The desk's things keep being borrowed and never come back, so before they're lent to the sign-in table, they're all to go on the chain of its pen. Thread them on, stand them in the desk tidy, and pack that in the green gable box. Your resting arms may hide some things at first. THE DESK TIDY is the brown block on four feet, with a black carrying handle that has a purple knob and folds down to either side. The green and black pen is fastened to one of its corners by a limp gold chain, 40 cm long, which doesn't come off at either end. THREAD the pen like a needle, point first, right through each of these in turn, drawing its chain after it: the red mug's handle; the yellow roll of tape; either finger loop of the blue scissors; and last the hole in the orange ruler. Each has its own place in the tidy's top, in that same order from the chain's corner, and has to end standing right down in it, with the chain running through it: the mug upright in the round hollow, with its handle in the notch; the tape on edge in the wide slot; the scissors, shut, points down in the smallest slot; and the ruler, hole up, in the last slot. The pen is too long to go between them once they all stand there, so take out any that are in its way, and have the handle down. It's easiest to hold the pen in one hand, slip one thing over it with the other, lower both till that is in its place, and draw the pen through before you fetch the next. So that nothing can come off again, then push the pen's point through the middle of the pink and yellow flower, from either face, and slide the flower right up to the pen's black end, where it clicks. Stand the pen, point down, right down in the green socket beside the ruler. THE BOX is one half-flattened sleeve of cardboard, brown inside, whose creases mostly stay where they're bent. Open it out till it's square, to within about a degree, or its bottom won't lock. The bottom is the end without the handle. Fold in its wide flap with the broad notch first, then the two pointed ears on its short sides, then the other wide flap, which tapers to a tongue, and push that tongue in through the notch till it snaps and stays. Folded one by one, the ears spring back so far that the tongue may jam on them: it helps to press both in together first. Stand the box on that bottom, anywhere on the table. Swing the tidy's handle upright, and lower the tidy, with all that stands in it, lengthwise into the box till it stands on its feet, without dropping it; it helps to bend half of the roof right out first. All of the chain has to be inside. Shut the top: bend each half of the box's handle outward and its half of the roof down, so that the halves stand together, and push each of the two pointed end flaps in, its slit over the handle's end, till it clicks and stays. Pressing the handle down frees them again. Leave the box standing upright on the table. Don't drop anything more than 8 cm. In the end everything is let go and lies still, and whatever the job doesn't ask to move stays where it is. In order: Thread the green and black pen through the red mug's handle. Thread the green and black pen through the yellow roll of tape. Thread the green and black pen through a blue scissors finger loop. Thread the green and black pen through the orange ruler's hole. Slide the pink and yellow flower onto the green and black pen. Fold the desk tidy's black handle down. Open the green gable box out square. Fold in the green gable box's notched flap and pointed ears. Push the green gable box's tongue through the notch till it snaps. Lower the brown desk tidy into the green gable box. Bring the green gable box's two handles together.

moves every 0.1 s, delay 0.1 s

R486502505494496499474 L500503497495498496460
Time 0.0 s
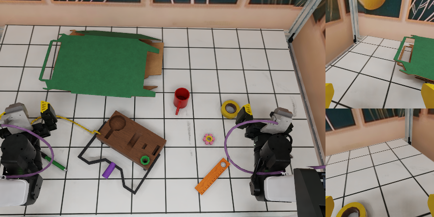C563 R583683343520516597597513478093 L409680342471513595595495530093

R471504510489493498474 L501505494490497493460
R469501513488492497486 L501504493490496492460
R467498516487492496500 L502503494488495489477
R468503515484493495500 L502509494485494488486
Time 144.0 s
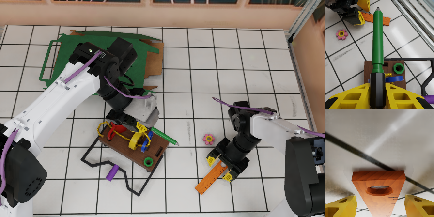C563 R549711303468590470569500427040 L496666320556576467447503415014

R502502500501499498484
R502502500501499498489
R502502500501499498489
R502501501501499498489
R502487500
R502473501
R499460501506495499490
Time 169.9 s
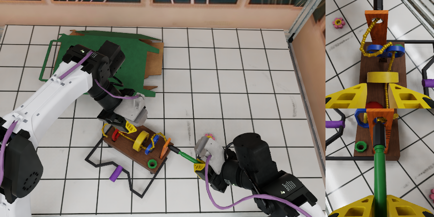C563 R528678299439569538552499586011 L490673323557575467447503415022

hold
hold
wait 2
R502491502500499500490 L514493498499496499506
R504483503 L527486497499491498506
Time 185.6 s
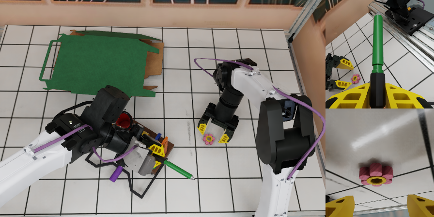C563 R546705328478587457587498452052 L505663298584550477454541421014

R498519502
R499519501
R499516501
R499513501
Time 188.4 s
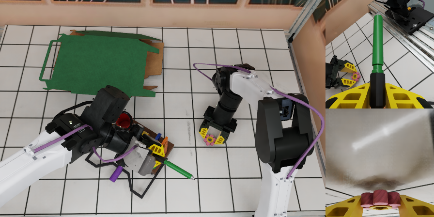C563 R546707326477588459587500451033 L505663298584550477454541421014

R509441463519485505490
R507454466519482505490
R505463469519480504490
R503467473521479504490
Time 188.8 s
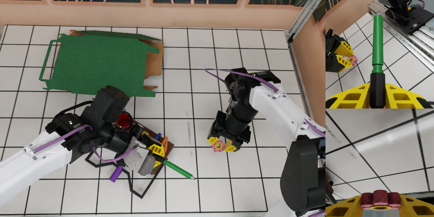C563 R547690315475593473591513461033 L505663298584550477454541421014

R502468475522479504490
R501469478524480504490
R500470481524480504490
R499472482524480504490
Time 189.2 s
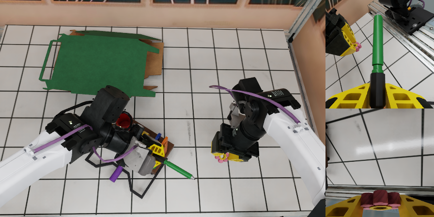C563 R546680305473595486595524481033 L505663298584550477454541421014

R498473483525480504490
R498474483525480504490
R497475484525481504490
R496475486525481504490
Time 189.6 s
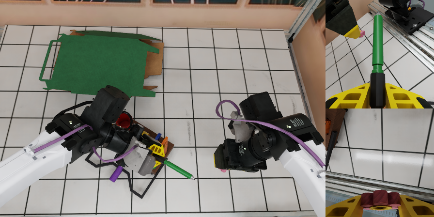C563 R545673297469595502595531503033 L505663298584550477454541421014

R495476486525481505490
R494476487525481505490
R493476488526481505490
R490477488526481506490
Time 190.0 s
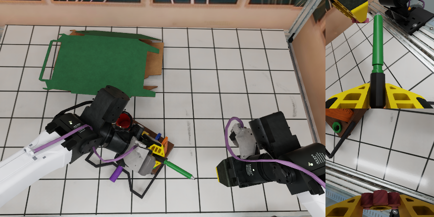C563 R544666290463592515591533525033 L505663298584550477454541421014

R490477489526481506490
R489477492527482507490
R487475495528482507490
R485476497529483508490
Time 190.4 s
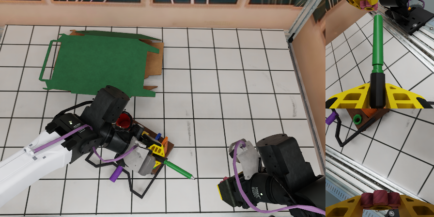C563 R542663283456587523584531543033 L505663298584550477454541421014

R484474501530483508490
R483475505531485509490
R482475508532486510490
R479478513532487511490
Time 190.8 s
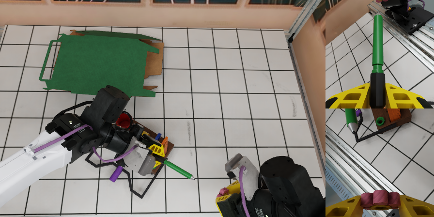C563 R538660275445579528570526567033 L505663298584550477454541421014

R478479517531489511490
R479478521528493511490
R481476522524496511490
R483473524521499511490
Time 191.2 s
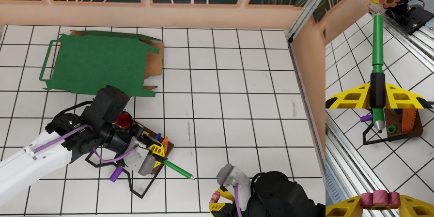C563 R534662275438573531559517579033 L505663298584550477454541421014

R484473523518500510490
R483474522517500510490
R483476521515499509490
R484478520514499508490
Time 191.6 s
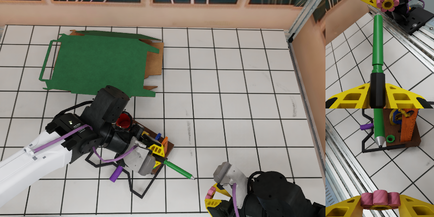C563 R531662277436569534558514580033 L505663298584550477454541421014

R486478518514500508490
R488477516513500508490
R490476515513500508490
R491476515513500508490
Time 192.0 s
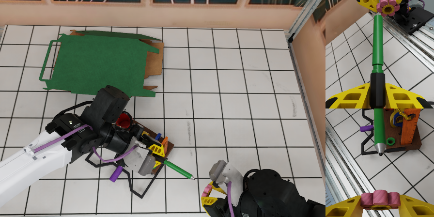C563 R530662278436569534557513581033 L505663298584550477454541421014

R491476514512500508490
R491476514512500508490
R492478513511501507490
R493480511509501507490
